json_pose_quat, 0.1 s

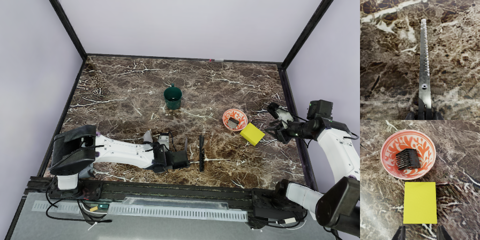R 260 -367 134, 42 48 -77, 73 -68 -2, 32. L 151 61 14, 43 1 -90, 1 -100 -1, 19. Camera -121 -11 866, 48 1 -88, 5 -100 1
{"right": {"position": [0.260, -0.367, 0.134], "rotation": [0.143, -0.863, -0.374, -0.308], "gripper": 0.032}, "left": {"position": [0.151, 0.061, 0.014], "rotation": [0.005, -0.976, -0.002, -0.219], "gripper": 0.019}}

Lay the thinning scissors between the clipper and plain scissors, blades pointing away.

{"right": {"position": [0.260, -0.366, 0.134]}, "left": {"position": [0.161, 0.062, 0.016], "rotation": [0.011, -0.968, -0.010, -0.252], "gripper": 0.000}}
